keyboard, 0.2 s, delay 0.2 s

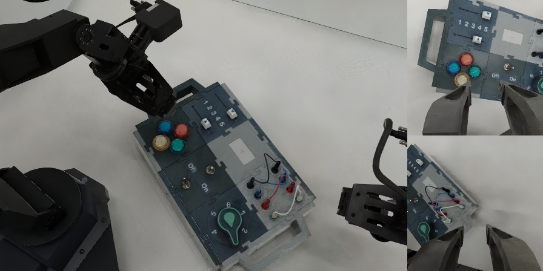R 228 529 143, -11 92 38, 96 20 -21, 31. L -70 515 308, 37 92 12, 69 -19 -70, 31. Camera 752, 0 90 44, 100 0 0

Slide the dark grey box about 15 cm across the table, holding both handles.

R> a17 f2 s7 k2 e8 x2 L> f5 w22 e3 j4 x2
